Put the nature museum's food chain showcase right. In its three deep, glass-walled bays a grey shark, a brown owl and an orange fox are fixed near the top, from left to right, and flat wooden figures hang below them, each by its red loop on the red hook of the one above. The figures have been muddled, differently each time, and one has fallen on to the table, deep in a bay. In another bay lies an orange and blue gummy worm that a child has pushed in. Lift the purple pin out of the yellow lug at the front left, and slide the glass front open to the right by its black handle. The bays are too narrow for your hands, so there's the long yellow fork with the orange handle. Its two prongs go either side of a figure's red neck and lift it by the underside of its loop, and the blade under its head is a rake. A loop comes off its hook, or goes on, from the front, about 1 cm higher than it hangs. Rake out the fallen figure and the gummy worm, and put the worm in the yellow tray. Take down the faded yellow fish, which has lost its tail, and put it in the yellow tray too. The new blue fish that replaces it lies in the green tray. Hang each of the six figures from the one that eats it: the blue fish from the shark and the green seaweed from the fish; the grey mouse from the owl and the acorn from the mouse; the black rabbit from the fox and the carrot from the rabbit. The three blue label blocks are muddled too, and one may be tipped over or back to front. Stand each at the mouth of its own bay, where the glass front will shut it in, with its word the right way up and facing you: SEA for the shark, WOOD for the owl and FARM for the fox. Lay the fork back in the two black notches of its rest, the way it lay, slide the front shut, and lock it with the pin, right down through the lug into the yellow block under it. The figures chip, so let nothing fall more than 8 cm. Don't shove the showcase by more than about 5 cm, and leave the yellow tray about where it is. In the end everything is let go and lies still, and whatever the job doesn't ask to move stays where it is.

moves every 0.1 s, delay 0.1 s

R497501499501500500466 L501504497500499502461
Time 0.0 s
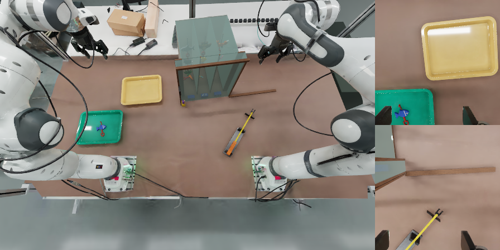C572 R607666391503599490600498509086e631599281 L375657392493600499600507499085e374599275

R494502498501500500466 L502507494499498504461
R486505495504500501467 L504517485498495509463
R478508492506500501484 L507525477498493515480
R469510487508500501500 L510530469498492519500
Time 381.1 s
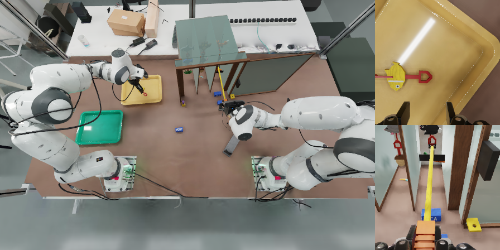C572 R559726366490553584599500512022e622598272 L403740395500600500565500424046e370610300

R496505502
R498503501
hold
hold
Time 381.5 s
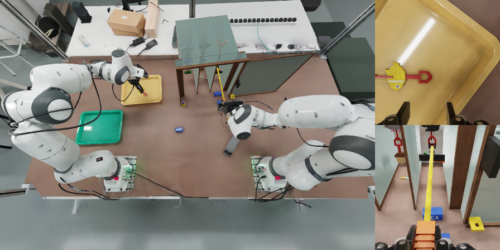C572 R558728367490553584599500511022e620599273 L403740395500600500565500424046e370610300

R500498499
R500498499
R500498499
R500498499
R500498499
R500498499
R500498499
R500498499
R500498499
R500498499
R500498499
R500498499
R500498499
R500498499
R501498499
R501498499
R501498499
R501499499
hold
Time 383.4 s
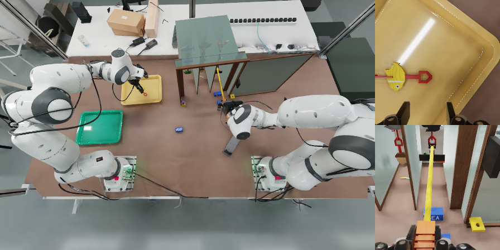C572 R558728367490553584599500512022e620599273 L403740395500600500565500424046e370610300

R502500499
R502500499
R502500499
R502500500
R501500502
R501500504
R500500506
R500500508
R499500510
R498500512
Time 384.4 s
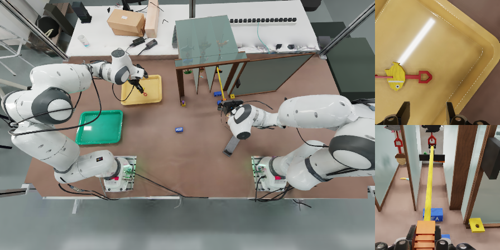C572 R558727367490553584599500512022e620599273 L403740395500600500565500424046e370610300

R497500514
R496501516
R496502517
R496504515
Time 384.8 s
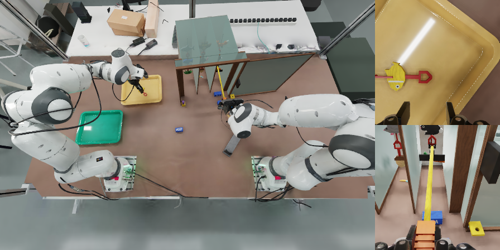C572 R558726369490552585599500512022e620599274 L403740395500600500565500424046e370610300

R497505512
R497507510
R496507509
R496507509
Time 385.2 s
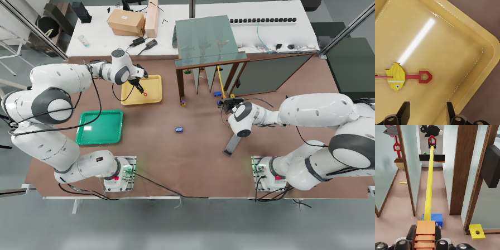C572 R558726370489552585599501512022e620599274 L403740395500600500565500424046e370610300

R496507509
R497508508
R497508507
R498508504
R498505502
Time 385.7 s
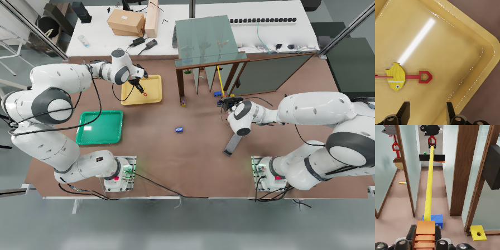C572 R558727373490553584599501511022e619599275 L403740395500600500565500424046e370610300

R498502500
R499499499
R500497498
R500497498
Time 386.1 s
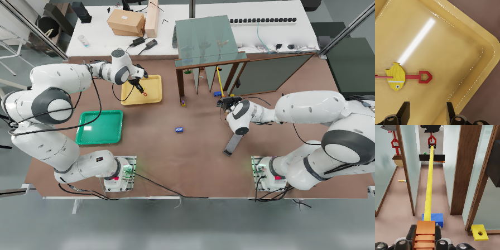C572 R557728373490554584599500511022e618600277 L403740395500600500565500424046e370610300

R500497498
R500497498
R501497498
R501497498
R502497499
R502497499
R502497499
R502497499
R502497499
R502497499
R502498499
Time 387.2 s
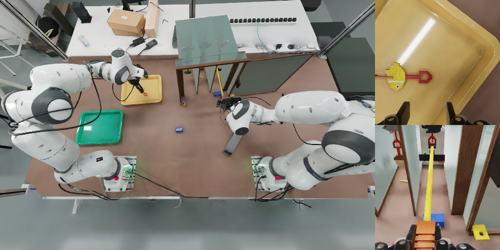C572 R557728373490553584599500512022e618600277 L403740395500600500565500424046e370610300

R503499498
R503500498
R502500498
hold
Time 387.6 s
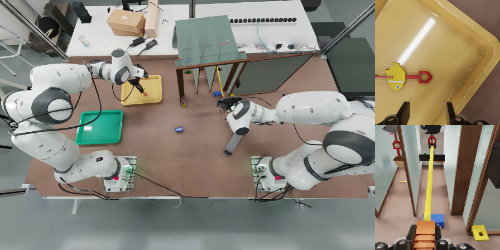C572 R557728373490553584599501512022e618600276 L403740395500600500565500424046e370610300

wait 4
R500502501
R500504501
R500507501500500499490
R500511501499500498490
R500514502
R500516502
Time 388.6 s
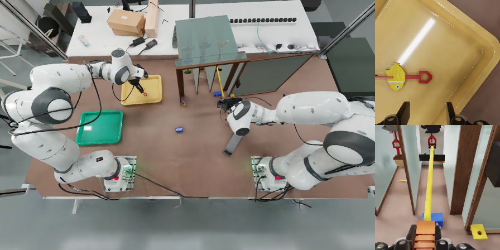C572 R558728372490554584599500512022e619600276 L403740395500600500565500424046e370610300

R499516503499500498490
R499516502
R499516501
R500514499
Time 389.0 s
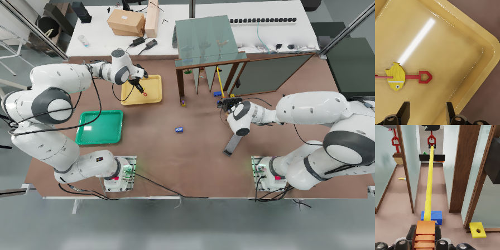C572 R558729371490554584599499512022e618600276 L403740395500600500565500424046e370610300

R501513498499500498490
R500512499
R499510501
R498509502
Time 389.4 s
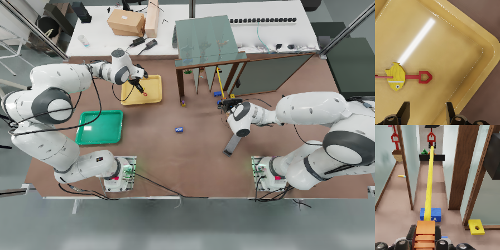C572 R559730370491555583599498512022e618600276 L403740395500600500565500424046e370610300

R498509502
R498509502
R498508502
R497506502
R496502503
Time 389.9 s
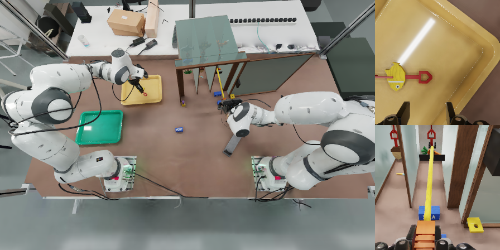C572 R560732370492555583599497512022e617600277 L403740395500600500565500424046e370610300

R496500503
R496499502
R498499501
hold
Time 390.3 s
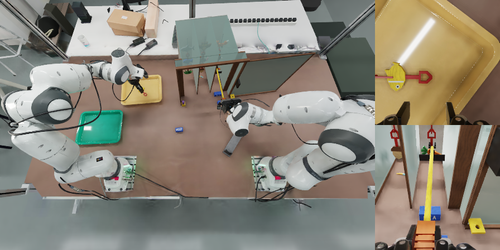C572 R559732371491555583599497512022e616601278 L403740395500600500565500424046e370610300

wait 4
R500498499
R500496500500500501490
R499493502500500502490
R499489503501500502490
R498486504501500503490
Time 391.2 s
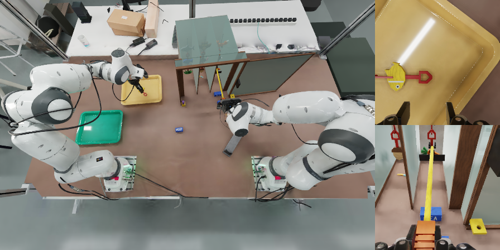C572 R558732372491555583599498512022e616601278 L403740395500600500565500424046e370610300

R498484505502500503490
R500485503
R501487501
R503489500
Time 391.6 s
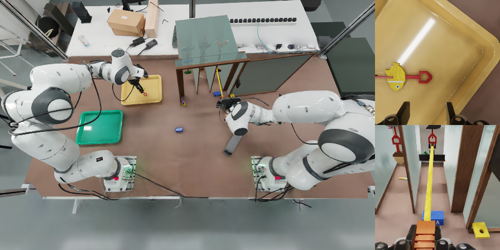C572 R557730373491554584599499512022e616601278 L403740395500600500565500424046e370610300

R503489500
R503489500
R503489500
R503490499
R504492499
R504496497
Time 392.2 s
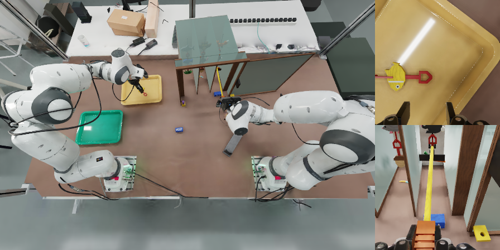C572 R556728373490553584599500511022e617600277 L403740395500600500565500424046e370610300

R504499497
R503501497
R502501498
hold
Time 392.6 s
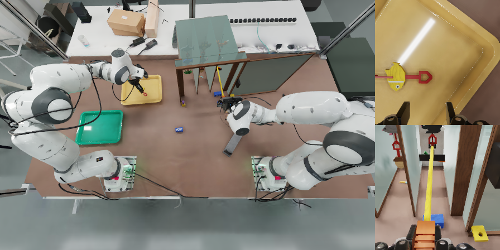C572 R557727373490553584599501512022e618600276 L403740395500600500565500424046e370610300

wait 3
R499500503
R498500504
R498501506
R497501507
R497501507
R496501507
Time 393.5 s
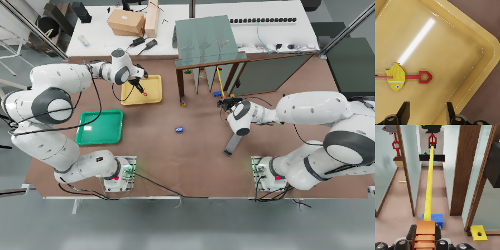C572 R558728373490553584599500512022e618600276 L403740395500600500565500424046e370610300

R496501506
R495501506
R495501506
R495501506
R496502505
R497504504
R499505503
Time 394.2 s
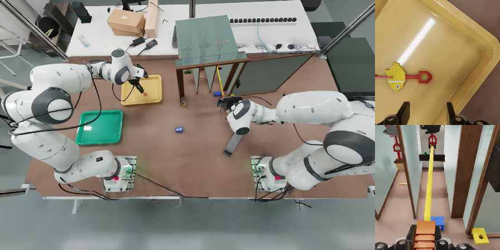C572 R557726374489552585599501512022e618600276 L403740395500600500565500424046e370610300

R499506502
R499506501
R499505501
R499505501
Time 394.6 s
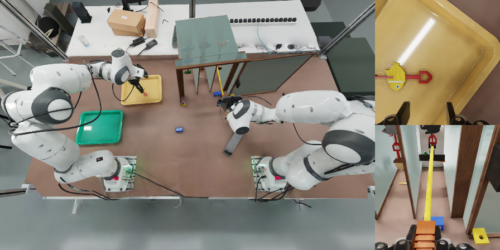C572 R557727374490553584599501512022e618600277 L403740395500600500565500424046e370610300

R499505500500500499490
R499507500499500498490
R500509500
R500511500
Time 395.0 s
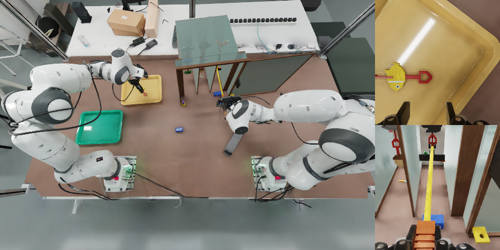C572 R557729374490553584599499512022e616601278 L403740395500600500565500424046e370610300

R500512499499501498490
R500510499
R500507498
R501505497499501499490
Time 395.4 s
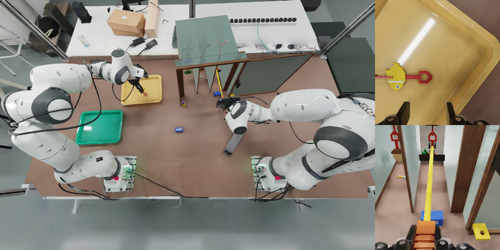C572 R557733375491555583599497512022e614602280 L403740395500600500565500424046e370610300

R502502494
R503499492
R502498492
R502498492
R502498492
R502498492
R502498492
R503498492
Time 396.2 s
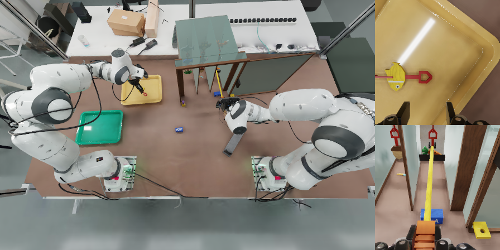C572 R557734374491555583599497513022e613602280 L403740395500600500565500424046e370610300

R504498493
R505497495
R504496496
R503494498
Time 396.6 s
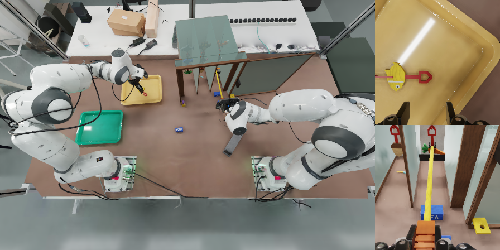C572 R557735373492556582599497512022e614602280 L403740395500600500565500424046e370610300

R502495499
R502495500
R501496501
R500498501
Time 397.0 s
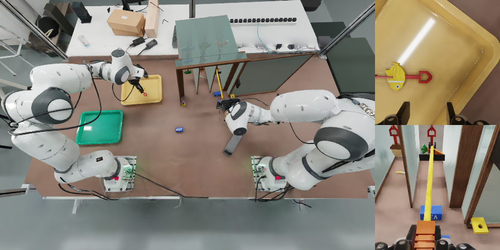C572 R558734372492556583599497512022e614602279 L403740395500600500565500424046e370610300

hold
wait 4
R500501498
R501500496500499500490
R502500493
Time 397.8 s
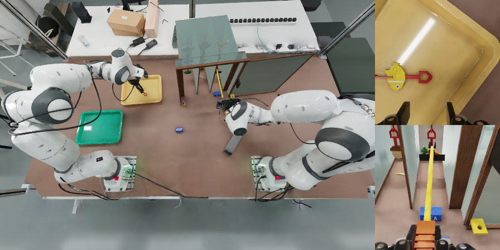C572 R558733372492555583599497512022e615601279 L403740395500600500565500424046e370610300

R503498490
R503496488500498501490
R504495486
R505495482
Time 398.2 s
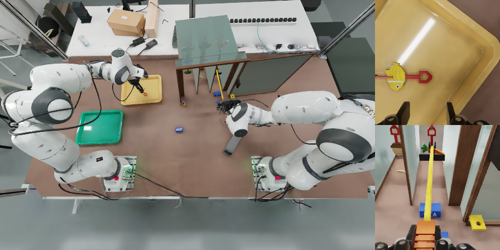C572 R559734370492556583599496512022e615601278 L403740395500600500565500424046e370610300

R505496479
R505499472501500503490
R505501467502501504490
R504502463502502505490
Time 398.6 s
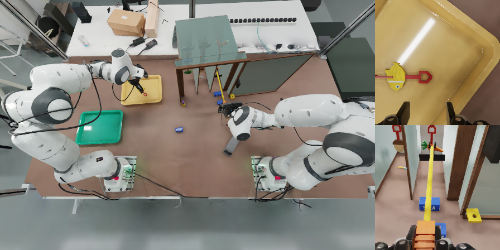C572 R561734363491556583599496513022e618600275 L403740395500600500565500424046e370610300

R504502460502503505490
R501500459502503504490
R499498458502503504490
R497496457501503504490
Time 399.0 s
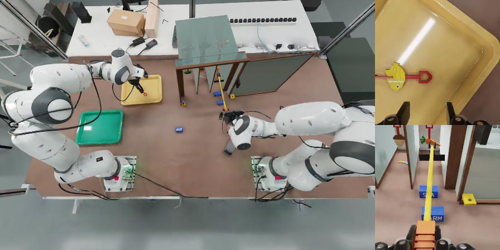C572 R562736352493555583599496511022e619599271 L403740395500600500565500424046e370610300

R496494455501503504490
R498494454501502504490
R500493453501501504490
R502494456501500504490
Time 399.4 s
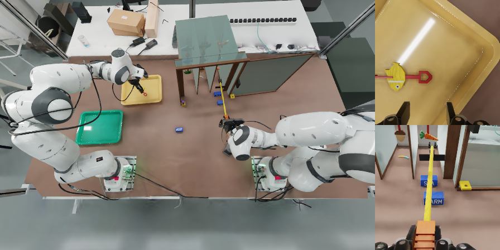C572 R562737337495555584600496508022e620598266 L403740395500600500565500424046e370610300

R491497460501499504490
R480500463500498504490
R471504466499498505490
R463508470498498504490
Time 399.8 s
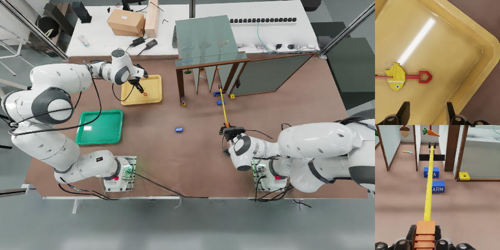C572 R561737326494555584600496509022e621597262 L403740395500600500565500424046e370610300

R457512473498498504490
R451517474498498503490
R457519480498498502490
R454525484497498502490
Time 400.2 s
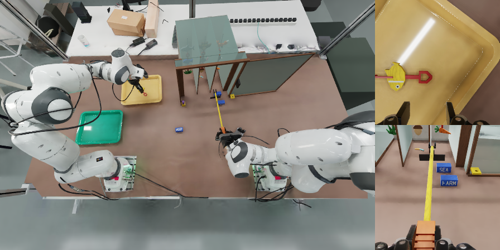C572 R552737317490555583599498513022e618598261 L403740395500600500565500424046e370610300

R452528489496499502490
R459528508497500502490
R466527524497501502490
R476524526
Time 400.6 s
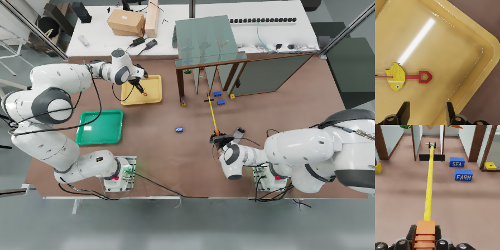C572 R543741315489557582599498515022e610600264 L403740395500600500565500424046e370610300

R480522535
R481520535498499503490
R481520533498498503490
R482518524498498503490
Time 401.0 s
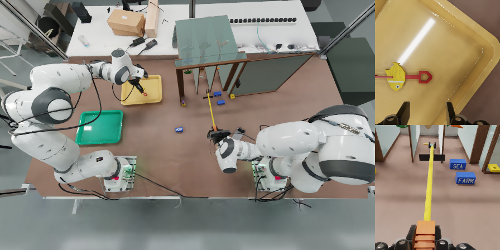C572 R541743324491556582599497513022e605602268 L403740395500600500565500424046e370610300

R482518520498498503490
R482518517497497503490
R482518517497497503490e485511521
R484517517497498504490
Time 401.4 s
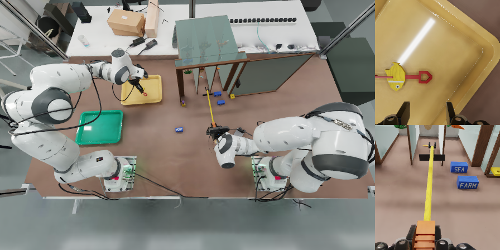C572 R540744330491556582599497513022e603604271 L403740395500600500565500424046e370610300

R484517515497498503490
R483517513497498503490
R482517510497497503490
R482517510498497503490
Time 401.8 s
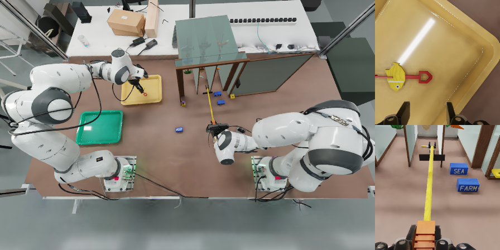C572 R540745335492556582599497512022e602605273 L403740395500600500565500424046e370610300

R483516509497497503490
R484516507497497503490
R485515505497497503490
R485514504498497503490
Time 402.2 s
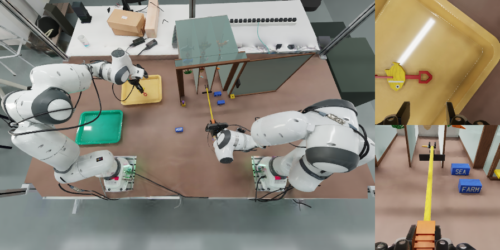C572 R539746336492556582599497512022e601605274 L403740395500600500565500424046e370610300

R486514503498497503490
R486514503498497503490
R488513503498498503490
R491510503498499502490
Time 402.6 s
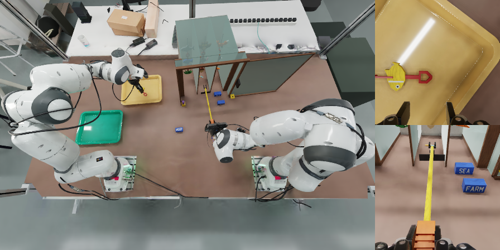C572 R537748336489557581599498514022e600606276 L403740395500600500565500424046e370610300

R494506501
R497501500
R499497498
R501496498
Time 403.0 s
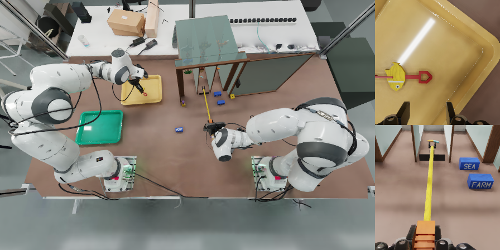C572 R535751337489558580599499514022e598608278 L403740395500600500565500424046e370610300

R501496498
R502496499
R502496499
R502496500
R502496502
R502496504
R501496507
R500496510
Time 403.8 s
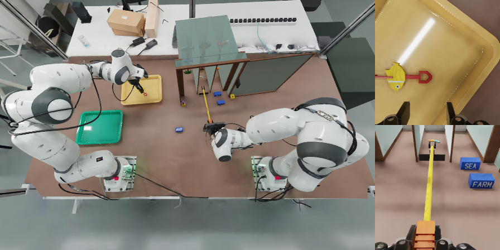C572 R535751337488558580599500515022e598608278 L403740395500600500565500424046e370610300

R499496513
R498496515
R498497515
R498498516
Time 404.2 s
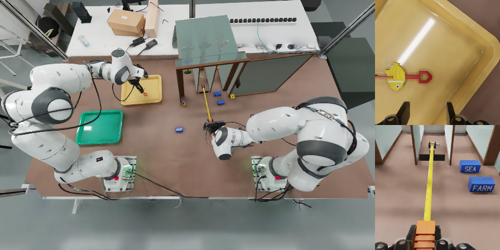C572 R535750340488558581599500514022e598608279 L403740395500600500565500424046e370610300

R498500516
R497500516
R497501516
R497502516
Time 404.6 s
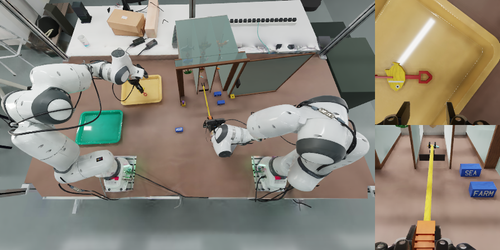C572 R535749344488557581599501514022e599608280 L403740395500600500565500424046e370610300

R496503521e499506515
R495504527e498508518
R494506535
R493508541
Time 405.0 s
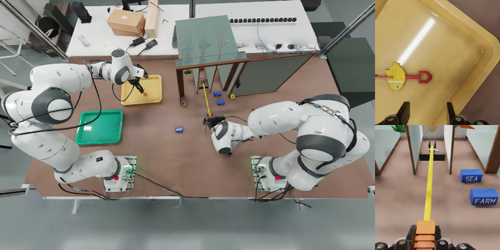C572 R535747350487557581599502514022e600608282 L403740395500600500565500424046e370610300

R491510543499499497490
R490511544499499497490
R490512544499499497490
R490512544499499497490
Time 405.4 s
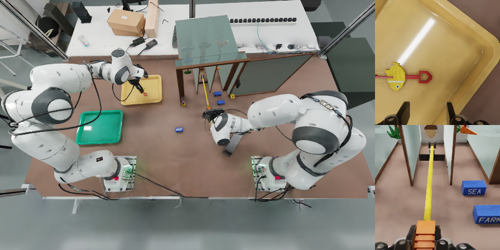C572 R533746361487557581599503514022e600610287 L403740395500600500565500424046e370610300

R490512545499499497490
R490512545499498497490e494519529
R490511546499498497490e495520530
R491512545498499497490
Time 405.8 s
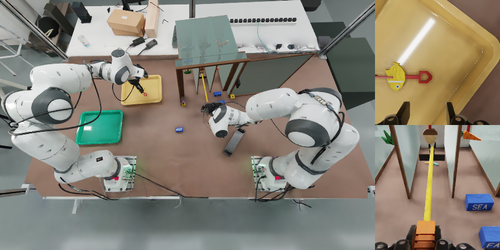C572 R532746375487556582599502514022e599614293 L403740395500600500565500424046e370610300

R490512545498499497490
R488511542499498498490
R488512531499498498490
R489513528499498498490
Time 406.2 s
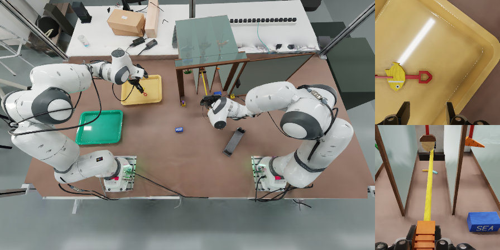C572 R530746387488557581599503513022e600617299 L403740395500600500565500424046e370610300

R491513525499498497490
R492512524499498497490
R493513523499498497490
R495514521499498497490
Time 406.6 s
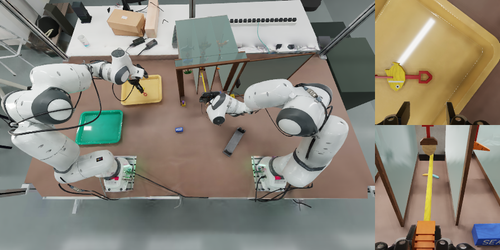C572 R529747392488557581599502513022e599620302 L403740395500600500565500424046e370610300

R495515518499498497490
R496514514499498497490
R495514513499498498490
R495513513
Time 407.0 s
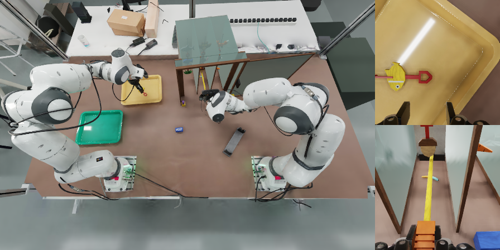C572 R529748396488557581599502513022e599621304 L403740395500600500565500424046e370610300

R496513514
R496513514
R496513511
R496512509500499497490
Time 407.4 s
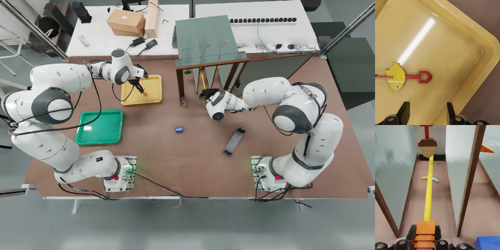C572 R529749398487557581599503514022e598623305 L403740395500600500565500424046e370610300

R496511506500499497490
R496510505500498497490e498509509
R496510505500499497490e498509508
R496509505500499497490
